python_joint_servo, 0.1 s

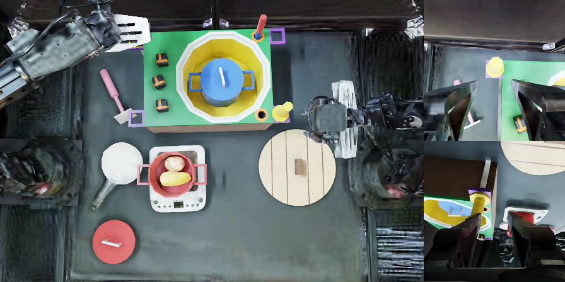R joints -37 -36 46 25 47 -52, 111 -207 200, 7 61 -79, -99 -4 -12, 36. L joints 38 -3 9 25 68 -63, 304 204 229, 48 2 -88, 6 -100 2, 43. Camera -1 0 851, 11 1 -99, 0 -100 -1
right.servo_j([-0.643, -0.630, 0.811, 0.433, 0.824, -0.911])
right.gripper.move(0.036)
left.servo_j([0.661, -0.055, 0.159, 0.438, 1.192, -1.105])
left.gripper.move(0.043)

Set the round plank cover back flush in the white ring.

right.servo_j([-0.559, -0.551, 0.793, 0.396, 0.918, -1.158])
right.gripper.move(0.034)
left.servo_j([0.661, -0.058, 0.148, 0.436, 1.193, -1.098])
left.gripper.move(0.045)
